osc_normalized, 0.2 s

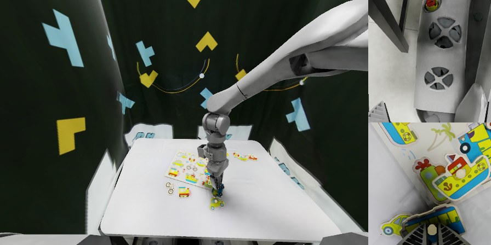R 195 -144 57, -15 -14 -98, 66 -75 1, 10. L -117 216 -151, 24 -1 -97, 12 -99 4, 119. Base. Camera -118 24 598, 86 -1 -51, -1 -100 1

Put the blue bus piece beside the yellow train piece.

[-0.068, 0.184, 0.002, 0.003, 0.003, 0.033, 0.94, 0.000, 0.000, 0.000, 0.000, 0.000, 0.000, -0.99, 0.000, 0.000, 0.000]
